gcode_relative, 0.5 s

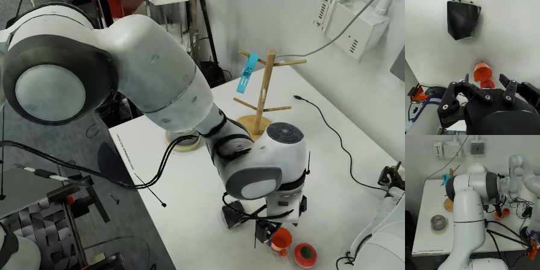R 616 -224 57, 3 -24 -97, 99 11 0, 87. Camera 288 -407 865, 29 55 -78, 88 -47 0

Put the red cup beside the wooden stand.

G91 G1 X1.2 Y-6.3 Z-16.3 A0.0 B0.0 C0.0 S86.7
